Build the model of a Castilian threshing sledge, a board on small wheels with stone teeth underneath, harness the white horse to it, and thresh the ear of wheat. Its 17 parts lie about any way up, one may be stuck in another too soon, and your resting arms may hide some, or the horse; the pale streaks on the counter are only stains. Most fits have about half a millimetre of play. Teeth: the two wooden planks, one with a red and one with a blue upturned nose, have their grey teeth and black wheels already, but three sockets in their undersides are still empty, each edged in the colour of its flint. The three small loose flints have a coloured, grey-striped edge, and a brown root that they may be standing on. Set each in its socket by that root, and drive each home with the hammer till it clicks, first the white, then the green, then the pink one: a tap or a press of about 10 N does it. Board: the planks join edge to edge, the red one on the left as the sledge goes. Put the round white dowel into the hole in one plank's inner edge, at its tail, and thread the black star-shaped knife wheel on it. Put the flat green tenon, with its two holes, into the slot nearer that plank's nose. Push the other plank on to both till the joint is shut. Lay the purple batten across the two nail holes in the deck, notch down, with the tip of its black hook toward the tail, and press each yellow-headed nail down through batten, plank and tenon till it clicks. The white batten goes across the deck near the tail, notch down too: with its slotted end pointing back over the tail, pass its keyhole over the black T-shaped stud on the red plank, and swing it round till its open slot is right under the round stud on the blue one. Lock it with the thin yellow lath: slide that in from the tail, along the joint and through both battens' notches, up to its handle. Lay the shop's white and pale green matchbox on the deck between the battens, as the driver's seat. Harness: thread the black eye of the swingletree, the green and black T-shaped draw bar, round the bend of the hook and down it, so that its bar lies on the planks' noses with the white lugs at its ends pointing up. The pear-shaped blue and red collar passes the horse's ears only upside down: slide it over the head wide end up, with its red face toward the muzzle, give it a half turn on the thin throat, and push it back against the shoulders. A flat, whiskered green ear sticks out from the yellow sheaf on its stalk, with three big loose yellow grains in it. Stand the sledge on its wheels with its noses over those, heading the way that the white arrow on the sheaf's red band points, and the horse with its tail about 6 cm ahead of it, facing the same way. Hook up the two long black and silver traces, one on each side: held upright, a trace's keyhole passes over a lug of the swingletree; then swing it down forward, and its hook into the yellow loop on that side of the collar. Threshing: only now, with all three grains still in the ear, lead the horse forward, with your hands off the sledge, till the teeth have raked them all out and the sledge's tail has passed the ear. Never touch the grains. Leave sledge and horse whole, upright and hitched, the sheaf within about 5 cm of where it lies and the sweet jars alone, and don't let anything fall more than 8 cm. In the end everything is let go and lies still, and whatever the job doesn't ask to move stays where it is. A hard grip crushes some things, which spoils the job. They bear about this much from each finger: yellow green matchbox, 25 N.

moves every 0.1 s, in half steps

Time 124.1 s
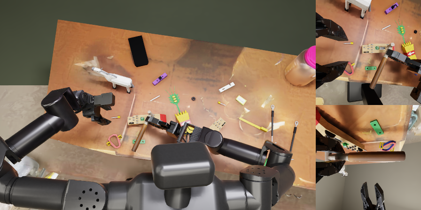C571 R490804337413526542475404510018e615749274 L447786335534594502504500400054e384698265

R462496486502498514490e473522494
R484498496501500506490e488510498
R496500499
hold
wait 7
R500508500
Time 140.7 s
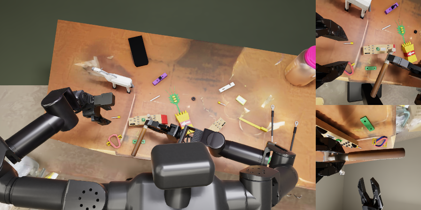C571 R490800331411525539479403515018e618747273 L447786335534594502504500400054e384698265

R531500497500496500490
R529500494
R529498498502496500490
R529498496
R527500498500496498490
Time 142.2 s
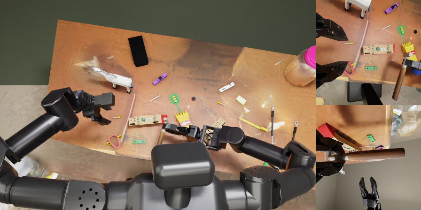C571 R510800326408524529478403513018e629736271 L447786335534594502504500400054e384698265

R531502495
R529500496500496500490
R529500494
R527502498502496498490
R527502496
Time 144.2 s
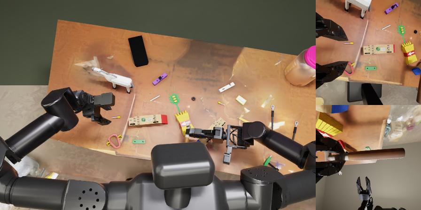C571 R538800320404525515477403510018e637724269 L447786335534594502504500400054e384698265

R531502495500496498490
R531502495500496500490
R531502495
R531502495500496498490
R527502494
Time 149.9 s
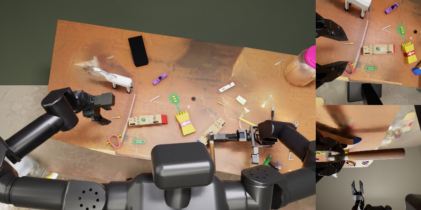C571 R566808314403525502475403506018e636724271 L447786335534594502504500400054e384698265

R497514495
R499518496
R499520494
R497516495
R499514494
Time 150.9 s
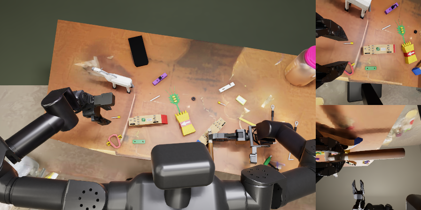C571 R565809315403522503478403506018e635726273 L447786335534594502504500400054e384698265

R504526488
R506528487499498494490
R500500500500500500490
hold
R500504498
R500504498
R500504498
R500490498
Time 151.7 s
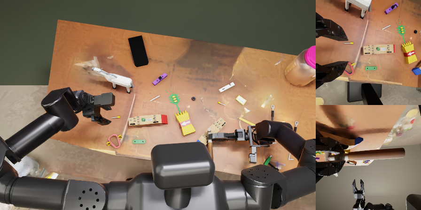C571 R565810315402522503478403505018e634726273 L447786335534594502504500400054e384698265

R500476498
R500466500
R497462504
R498462502
R498462502
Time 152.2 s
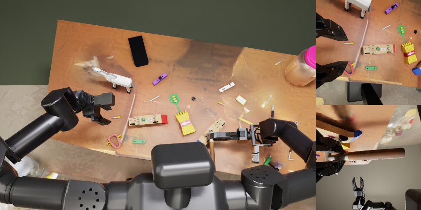C571 R565802315403523503477403506018e638721270 L447786335534594502504500400054e384698265

R498478502
R498492502
hold
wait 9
R512504500499508492490
R524506500499514482490
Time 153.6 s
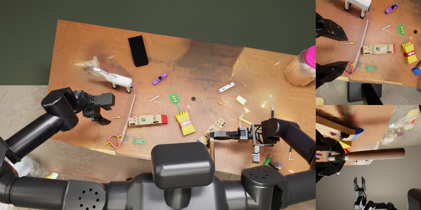C571 R566801316404527507474404507018e640718268 L447786335534594502504500400054e384698265

R527506494499512484490
R523504494499512484490
R526508492497514481490
R526506492499512484490
R524506492497512483490
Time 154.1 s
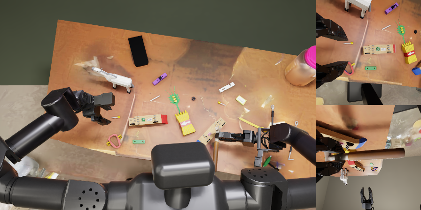C571 R573802315411542517460409512018e644708261 L447786335534594502504500400054e384698265

R526508492495514481490
R526508492497512483490
R524506490496512485490
R526508490495516483490
R524508492494514485490
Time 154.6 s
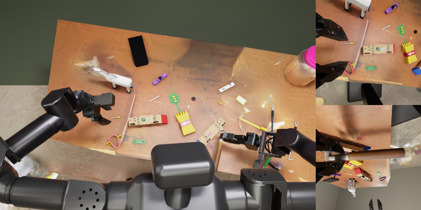C571 R579804315422556527448417521018e646699255 L447786335534594502504500400054e384698265

R524508490492512485490
R528508492493514481490
R524506492495512483490
R522506491492512485490
R526508492490514484490
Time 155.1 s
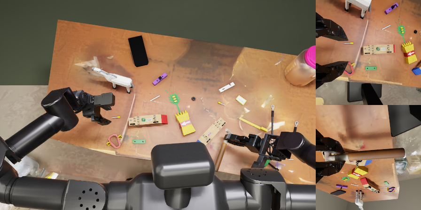C571 R586806314435569532439428533018e646692251 L447786335534594502504500400054e384698265

R523506494492512487490
R524506492492512485490
R528508492491516482490
R524506492492512487490
R522506491490512486490
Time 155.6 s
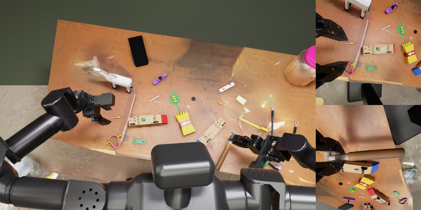C571 R592808313450580533435440546018e646687248 L447786335534594502504500400054e384698265

R527508494488516484490
R521506495492512487490
R521506493490512486490
R526508492488514484490
R523504495490512486490
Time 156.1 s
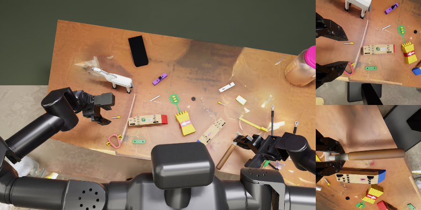C571 R599810311466589530435454560018e646685246 L447786335534594502504500400054e384698265

R523504497490512488490
R527506498488514486490
R522504499490512486490
R520502501490512488490
R522504499488514488490
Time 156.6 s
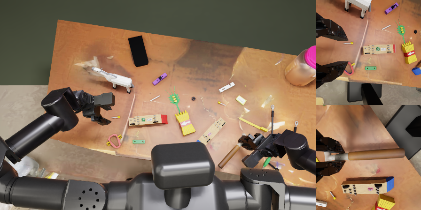C571 R605811310479595524438468572018e646685246 L447786335534594502504500400054e384698265

R520504501489512490490
R516504500491510491490
R518504501491510491490
R514504502491510493490
R514504502491508493490
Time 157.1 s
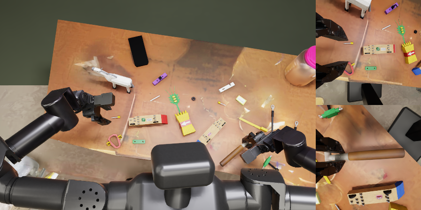C571 R610812309490598515444482581018e646686248 L447786335534594502504500400054e384698265

R512504504493508495490
R514504504493508495490
R514502502493506495490
R512502504495506495490
R510502504495506495490
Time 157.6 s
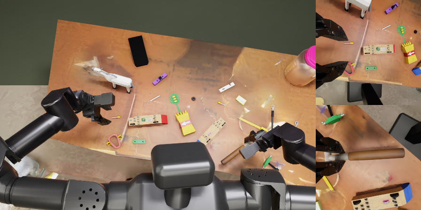C571 R614813308496600508449491586018e646689249 L447786335534594502504500400054e384698265

R508502503495504495490
R508502503
R508502503498504498490
R508502501496506497490
R508502503496504497490
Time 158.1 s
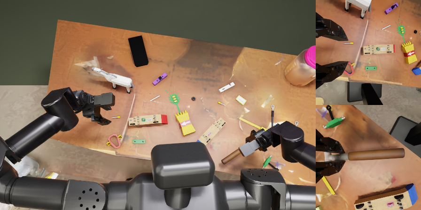C571 R615814308499600504452496588018e646690250 L447786335534594502504500400054e384698265

R508502503496504497490
R508502503496504497490
R508502503496504497490
R510502504496504497490
R510502504497504495490
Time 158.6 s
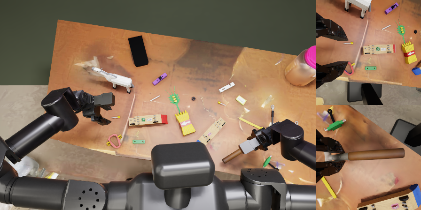C571 R618814307502600500456501590018e646692251 L447786335534594502504500400054e384698265

R508502503495504495490
R506502503496504497490
R503502505
R504500503
hold
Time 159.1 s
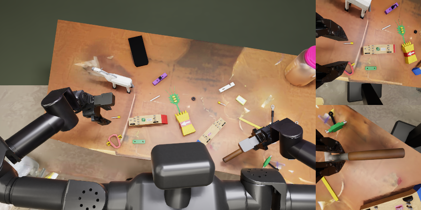C571 R618814307503600498458503591018e646693252 L447786335534594502504500400054e384698265

hold
R502510502
R502518502
R500520500
R501520496
R501518496
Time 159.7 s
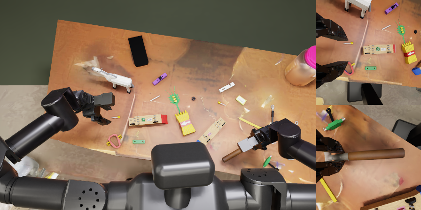C571 R618817308503600498458503591018e646695253 L447786335534594502504500400054e384698265

R501512496
R502512498
R502514500
R502514498
R500512498
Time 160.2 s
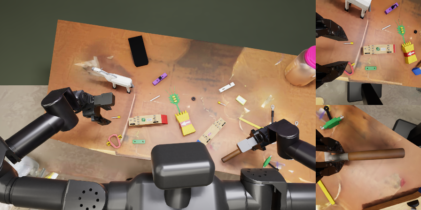C571 R618820308503600498458503591018e646697254 L447786335534594502504500400054e384698265

R502512498
R500512498
R502510498
R500510498
R500510498
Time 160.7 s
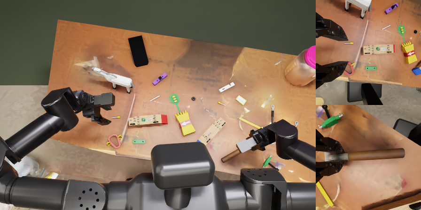C571 R618823308503600498458503591018e646698254 L447786335534594502504500400054e384698265

R501510496
R502510498
R502510498
R500510498
R500510498
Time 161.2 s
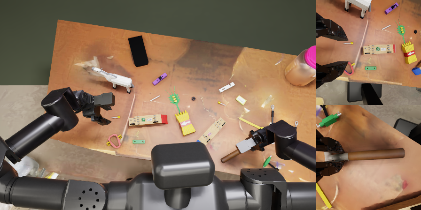C571 R618824308503600498458503591018e646699255 L447786335534594502504500400054e384698265

R502510498
R502508498
R500506498
hold
hold
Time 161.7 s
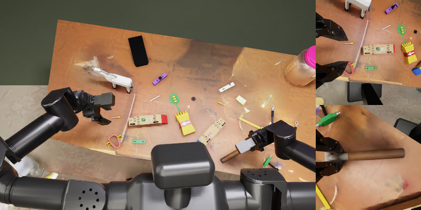C571 R618825308503600498458503591018e646700255 L447786335534594502504500400054e384698265

hold
hold
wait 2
R502500500498500500514
R500500500498500500509
R500500500500500500506
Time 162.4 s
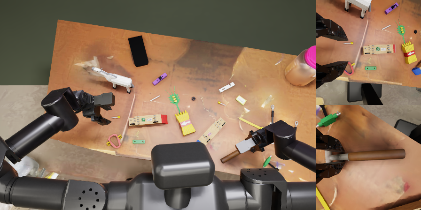C571 R619826307504600497458504591025e646701256 L447786335534594502504500400054e384698265

hold
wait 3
R500476502
R500454502
R501432504502500500510
R499422504502500500510
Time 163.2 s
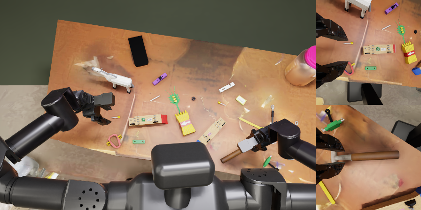C571 R618818307503600497458504591028e646695253 L447786335534594502504500400054e384698265

R501450504500500500507
R501484506
hold
hold
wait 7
R489500504500498500500
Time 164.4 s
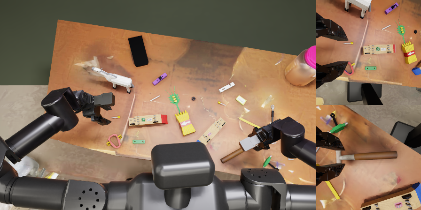C571 R618812308503600497458504591034e646692252 L447786335534594502504500400054e384698265

R478498509502494500500
R472498514502494500500
R472498514500494500500
R471500516502494502500
R473500516502494502500
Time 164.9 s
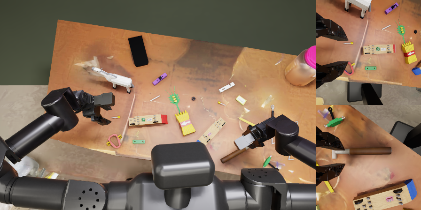C571 R612812311502600497453503588035e646695254 L447786335534594502504500400054e384698265

R480498513
R478498513502494500500
R474498512502492500500
R470500513500494500500
R471498516502494500500
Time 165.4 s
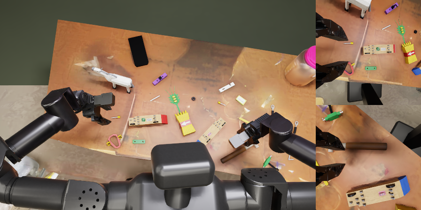C571 R606812314502600498449503586035e646699257 L447786335534594502504500400054e384698265

R471498516502494500500
R474498512502494500500
R478498511
R480498511500494500500
R475500514500494500500
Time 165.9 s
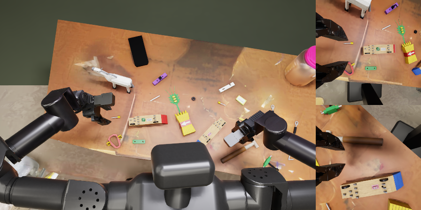C571 R600811316502600498445503583035e645703260 L447786335534594502504500400054e384698265

R471500516502494502500
R474498514502494500500
R475498514502494500500
R472498514502494502500
R480498511
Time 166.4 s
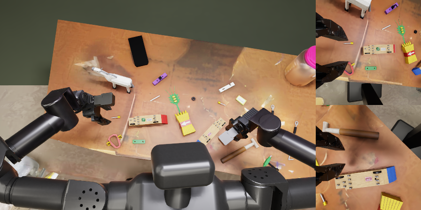C571 R593811319501600499441501580035e644708263 L447786335534594502504500400054e384698265

R480500513500494500500
R477500515500494500500
R471498516502494500500
R474498514502494500500
R474500512502494500500
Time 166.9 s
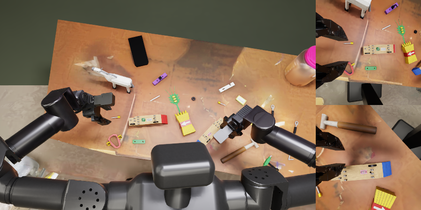C571 R587811322501600499436501577035e642712267 L447786335534594502504500400054e384698265

R478500513502494500500
R480500511
R489500506
R491500507500496500500
R489498508
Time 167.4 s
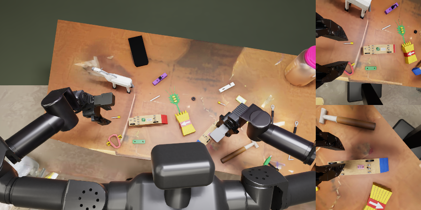C571 R582811324500600499434501575035e640715269 L447786335534594502504500400054e384698265

R484498510
R487500508502496500500
R489500508
R491500507
R491500505
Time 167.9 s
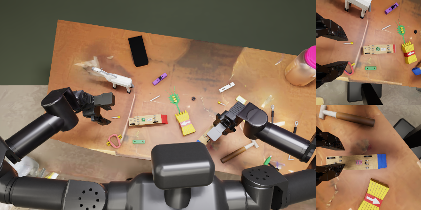C571 R579810326500600500432500573035e639717271 L447786335534594502504500400054e384698265

R493502505500498500500
R493502505
R493500503
R493500503500498500500
R493500503
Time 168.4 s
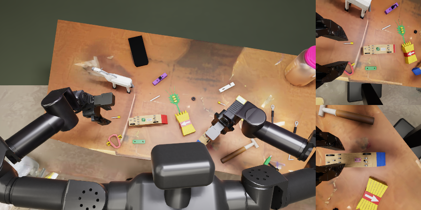C571 R577810327499600499431500572035e638718273 L447786335534594502504500400054e384698265

R495500503502498500500
R495502503
R493502503500498500500
R491500503
R493500503500498498500
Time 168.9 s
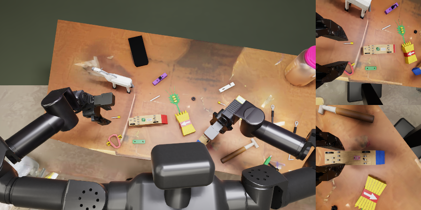C571 R576810328499600500430500571035e637719274 L447786335534594502504500400054e384698265

R493500503
R493502503500498500500
hold
hold
hold
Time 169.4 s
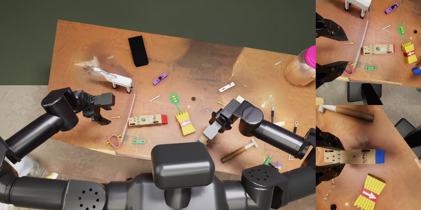C571 R575811328500600500429500571035e636720275 L447786335534594502504500400054e384698265

hold
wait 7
R498510498500500500537
R496520497500500500537
R495524493500500500527
R497524491500500500510
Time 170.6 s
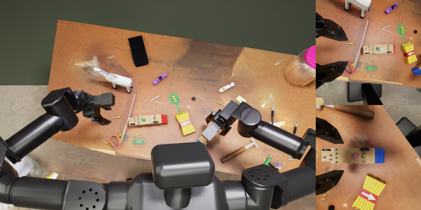C571 R574814328500600501429499570070e636721275 L447786335534594502504500400054e384698265

R499516492
R501508494
hold
R498508498
R499514496
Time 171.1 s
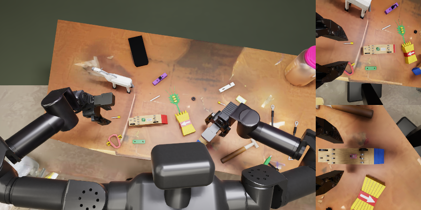C571 R574816327500600501429499570071e635722275 L447786335534594502504500400054e384698265

R497516495
R499514496
R499512496
R499512496
R499512496
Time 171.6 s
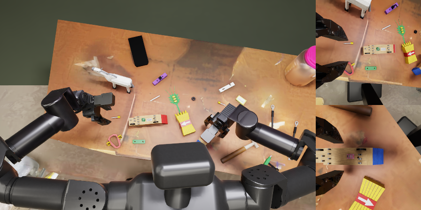C571 R573819327500600500429499570071e635724275 L447786335534594502504500400054e384698265

R499510496
R500508498
R500508498
R500508498
R500508498
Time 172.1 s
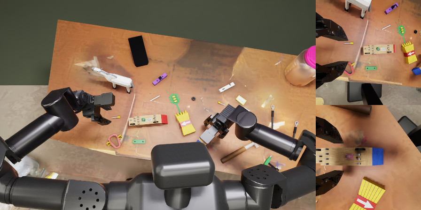C571 R573821326500600500429499571071e634725275 L447786335534594502504500400054e384698265

R500508500
R498506498
R498506498
R500508498
R500508498
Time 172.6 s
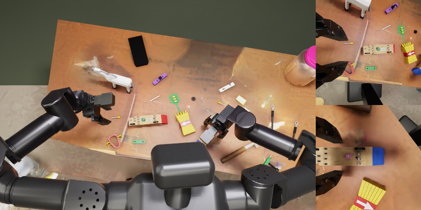C571 R573823327500600501429499571071e634725275 L447786335534594502504500400054e384698265

R500508498
R498508498
R498506498
R498502498498500500460
R500500500498500500460
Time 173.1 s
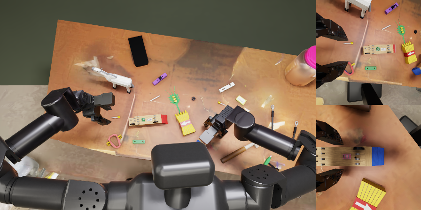C571 R573824326500600500429500571054e633726275 L447786335534594502504500400054e384698265

R500500500500500502460
R500498500500500502460
R502498498500500500460
R502500498500500500460
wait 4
R502468500
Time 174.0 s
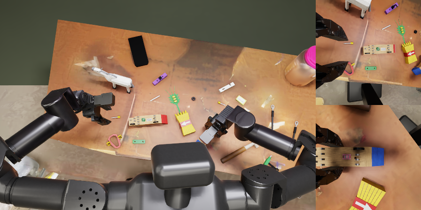C571 R573824326499600499429500570046e634725275 L447786335534594502504500400054e384698265

R500438500
R496420510
R496418512
R498450510
R498482510
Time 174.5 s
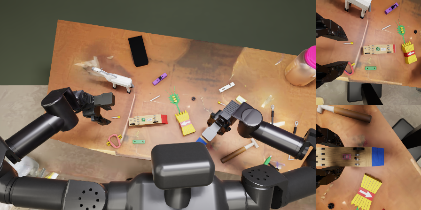C571 R573809326499600500429500570046e637720274 L447786335534594502504500400054e385698265

R500496502
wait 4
L503504509502498500500e501502506
L515512535504494499500e508506528
L534524566509488497500e517514557
L557536590511482496500e530530582
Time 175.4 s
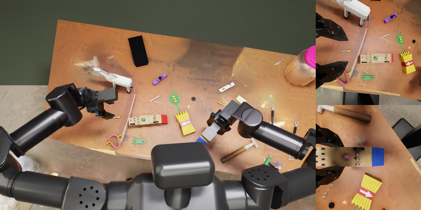C571 R573809326499600500429499570046e637720274 L452788346535593510512507401054e387701272

L584550598509478493500e544550594
L609564592506476489500e558572596
L628574575502472484500e568588583
L632580551499470482500e575600564
L624582525493470481500e576602544
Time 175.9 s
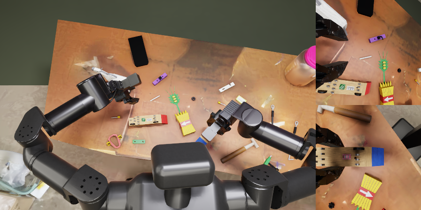C571 R573809326499600500429499570046e637720274 L478803369540588526538510408054e401718292

L605578504487470482500e571594525
L580564490486476488500e559576511
L553542486491486493500e538548504
L526520490497496495500e514520498
L505508497
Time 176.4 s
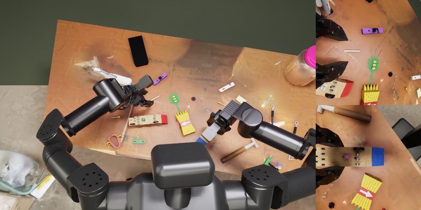C571 R573809326499600500429499570046e637720274 L493813368543586526551501414054e412731295

hold
hold
hold
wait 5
L507516505500500500478
L515530508500500500478
